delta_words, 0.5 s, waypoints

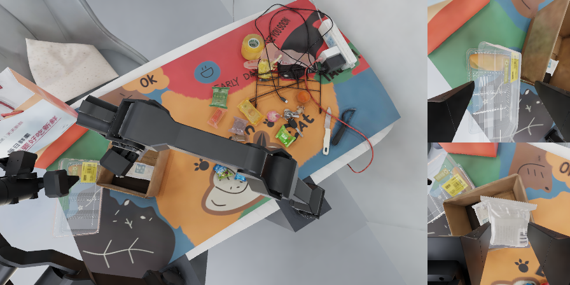R -199 583 138, -35 93 12, 53 9 84, 44. L -407 632 39, 29 92 24, 95 -31 4, 86. Camera 751, 0 98 22, 100 0 0

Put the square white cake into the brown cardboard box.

R left 26 up 4 near 30 tipaway 1 ccw 4 tipleft 2 close 2 L right 0 tipaway 0
